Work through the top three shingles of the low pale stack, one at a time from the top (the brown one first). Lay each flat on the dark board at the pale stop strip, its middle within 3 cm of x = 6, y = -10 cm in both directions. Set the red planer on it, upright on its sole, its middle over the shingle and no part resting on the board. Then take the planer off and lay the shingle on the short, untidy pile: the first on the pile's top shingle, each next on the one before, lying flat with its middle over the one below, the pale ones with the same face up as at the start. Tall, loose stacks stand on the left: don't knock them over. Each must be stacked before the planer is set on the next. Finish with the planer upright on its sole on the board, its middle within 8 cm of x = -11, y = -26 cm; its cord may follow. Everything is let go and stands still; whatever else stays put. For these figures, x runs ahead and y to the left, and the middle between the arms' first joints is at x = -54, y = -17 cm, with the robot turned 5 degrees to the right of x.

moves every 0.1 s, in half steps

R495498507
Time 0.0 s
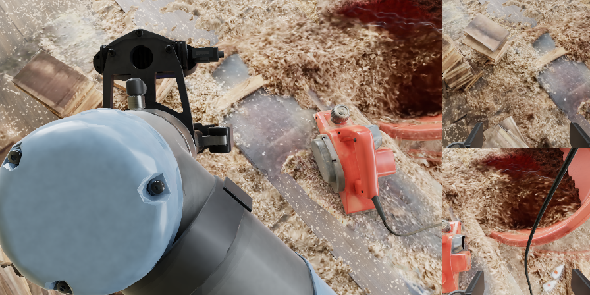C568 R642598309493587549599501511088 L479601298497588548600499507087

R475492526501502504500
R444482557500504510500
R404472596501506516500
R358466634502508523500
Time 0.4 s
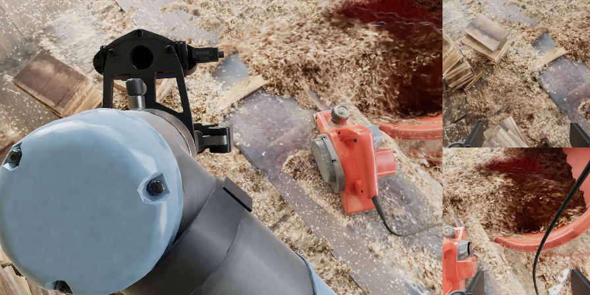C568 R636596315491587549599504510088 L479601298497588548600499507087

R311468667503510529500
R341476639501508525500
R303482658501510529500
R259496672498512534500
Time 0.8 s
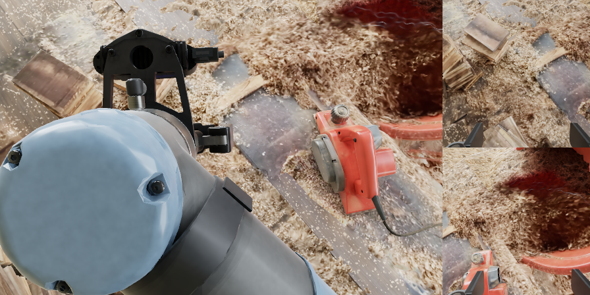C568 R619593331485585550599514507088 L479601298497588548600499507087

R298500639499510528500
R248516655496512534500
R310516612497508526500
R254534628494510531500
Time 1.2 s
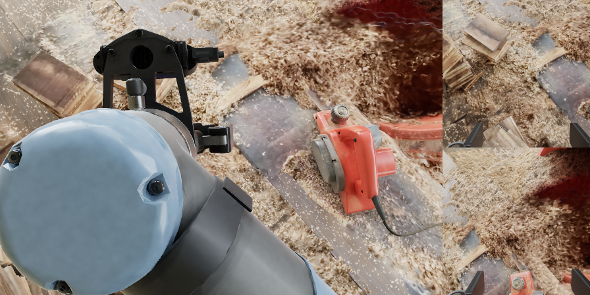C568 R592594350476583550596526502088 L479601298497588548600499507087

R309530596495506524500
R243554610492508531500
R299546582493506525500
R234576592490508531500
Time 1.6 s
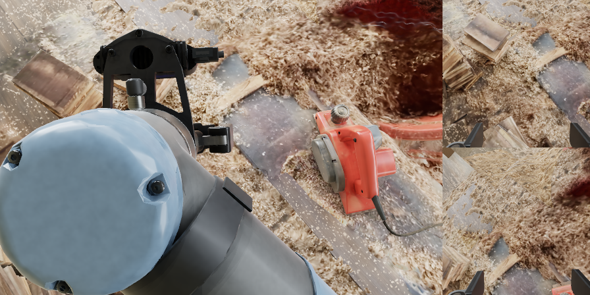C568 R562599364468581548592538497088 L479601298497588548600499507087

R292562566491506525500
R230596569488508530500
R291578548489506524500
R235612545486508530500
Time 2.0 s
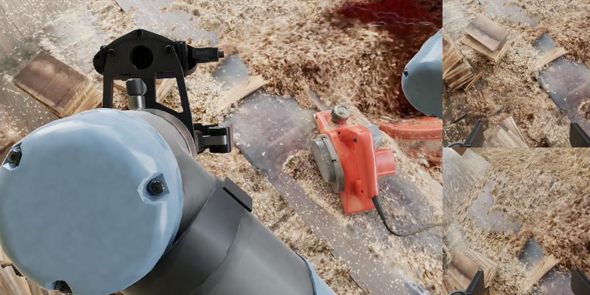C568 R534609372460579546587548493088 L479601298497588548600499507087

R295588530490506522500
R245622523485506528500
R304598511488504520500
R263630502485506526500
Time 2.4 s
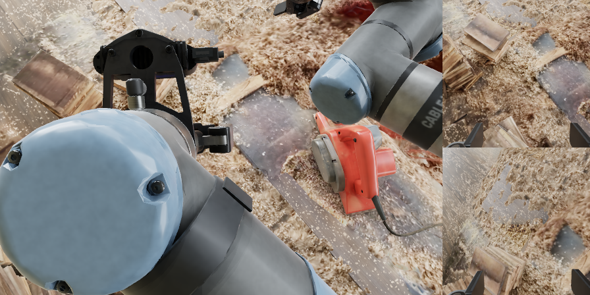C568 R507622375453577543582557488088 L479601298497588548600499507087

R320602496488504520500
R287632484483504523500
R271652471481504525500
R314626471484504519500
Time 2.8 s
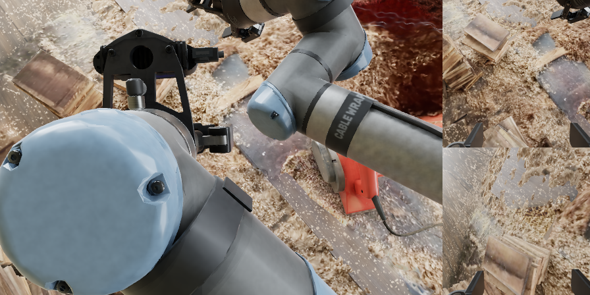C568 R482637374447575539576563482088 L479601298497588548600499507087

R312638460484504521500
R327634455484504519500
R344626454486504518500
R377602460489502514500
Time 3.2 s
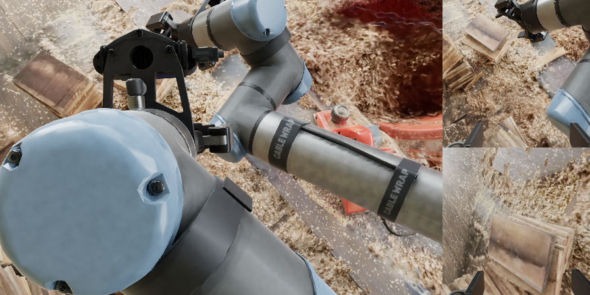C568 R461652369441573535570568477088 L479601298497588548600499507087

R416570470492502509500
R450542482495500505500
R474522489
R487510495
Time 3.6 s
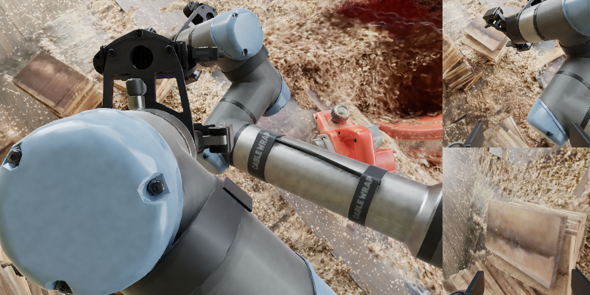C568 R454659367439572534568569475088 L479601298497588548600499507087

R493504497
R494502499
hold
hold
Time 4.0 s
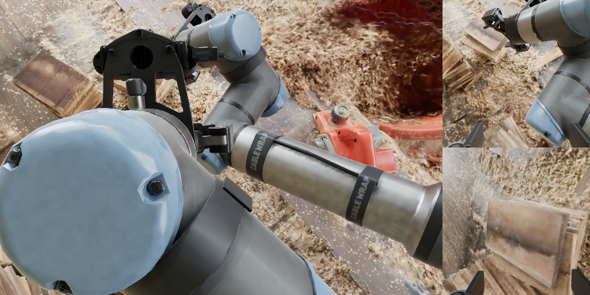C568 R453659367439572533568569475088 L479601298497588548600499507087

hold
hold
L495498503
L486494511496496497500
L466488526495490493500
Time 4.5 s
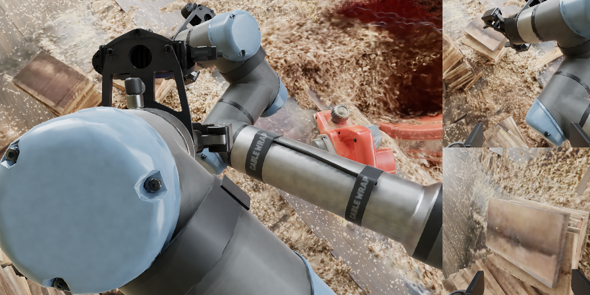C568 R453659367439572533568569475088 L478601298498588547600499508087

L444480546490482490500
L420476568487476485500
L397478592483468482500
L376486617479462480500
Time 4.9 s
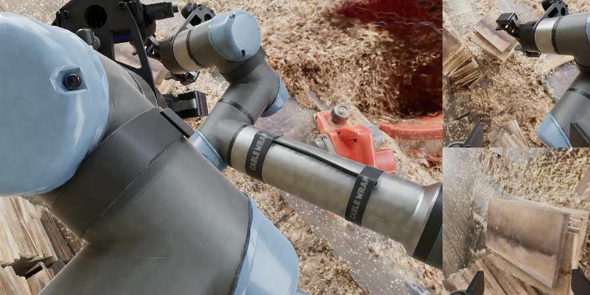C568 R453659367439572533568569475088 L471599304498590544599495515087

L359500642476456479500
L346520666472452478500
L338546689469448480500
L375544651476458485500
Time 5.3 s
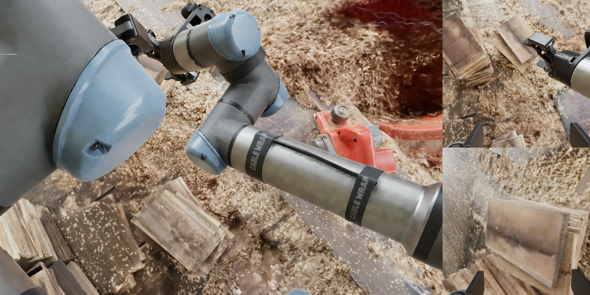C568 R453660367439572533568569475088 L452600324499595532592488536087

L375568663476456487500
L377594676474454489500
L373628698471450490500
L400610660477460494500
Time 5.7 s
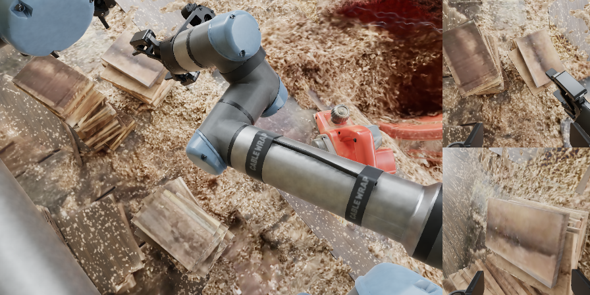C568 R453660367439572533568569475088 L437610344499598522583488554087

L407634667476458495500
L414658671476458497500
L419684678476454497500
L440652641480464498500
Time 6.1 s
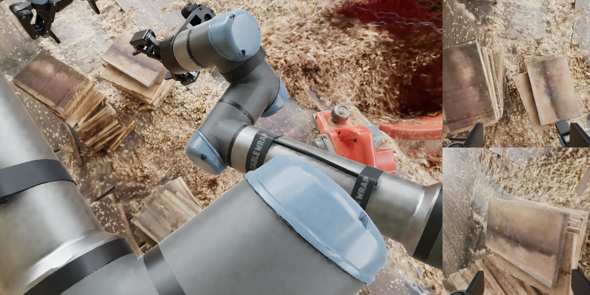C568 R453659367439572533568569475088 L426627365498599512572493569087

L449664637482464501500
L459668627481466503500
L466676622481466504500
L475670609483468505500
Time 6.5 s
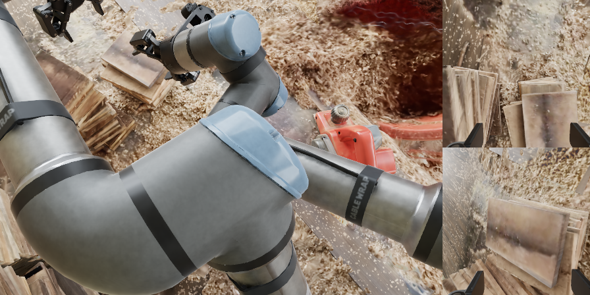C568 R453659367439572533568569475088 L420647380496600503561500579087

L483650590485474505500
L490616565489480504500
L494576542493488503500
L497546524496492501500
